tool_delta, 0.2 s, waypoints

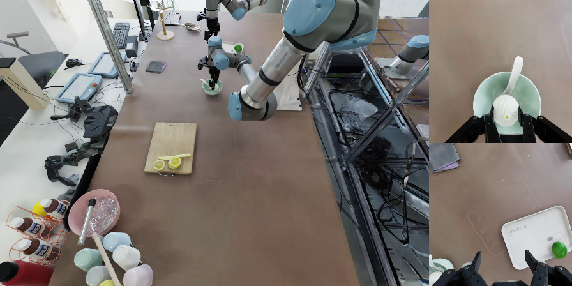R -12 831 1446, 0 100 0, 53 0 85, 88. L 4 961 1140, -1 100 0, 31 0 95, 49. Camera 1012, 0 81 58, 100 -1 0

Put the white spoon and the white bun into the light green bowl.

R500500500 L499499504500500500460
